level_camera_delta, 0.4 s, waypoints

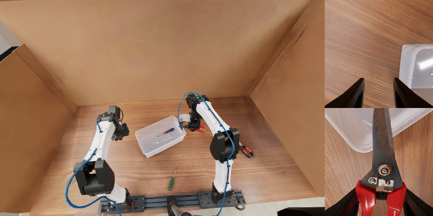R 173 750 436, 1 100 -3, 14 3 99, 49. L -264 731 370, -2 99 16, 89 -6 46, 36. Camera 900, -2 78 62, 100 3 0

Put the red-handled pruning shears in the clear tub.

R357500501505461502459 L500500500500500500501
